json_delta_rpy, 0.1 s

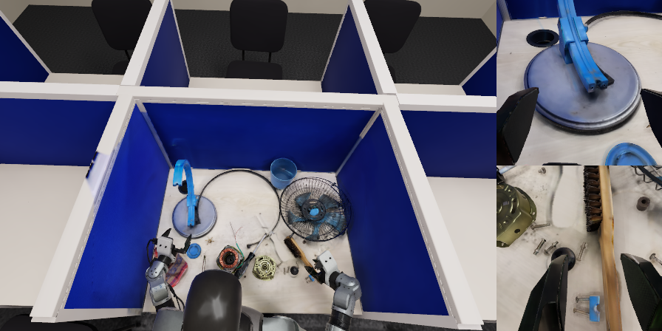R 206 -290 76, 47 53 -71, 57 -79 -21, 39. L 282 219 92, 92 -23 -32, -22 -97 6, 82. Camera 56 -48 1059, 49 2 -87, 7 -100 1

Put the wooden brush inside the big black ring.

{"right": {"position": {"x": -0.3, "y": 0.0, "z": -2.1}, "rotation": {"roll": 0.4, "pitch": 0.1, "yaw": 0.2}, "grip": 0.46}}
